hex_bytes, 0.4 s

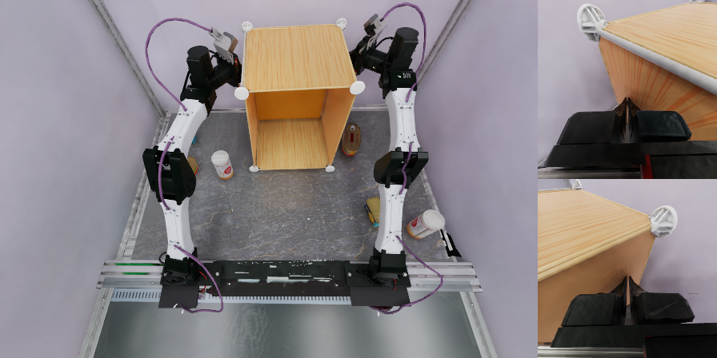R 227 516 749, -76 5 65, 65 -4 76, 0. L -98 529 732, 64 7 77, 77 2 -64, 0. Camera 857, -3 87 49, 100 3 0

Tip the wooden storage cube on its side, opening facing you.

81E9D760D7207FF7AB1547DE5D769B9717DE82D146
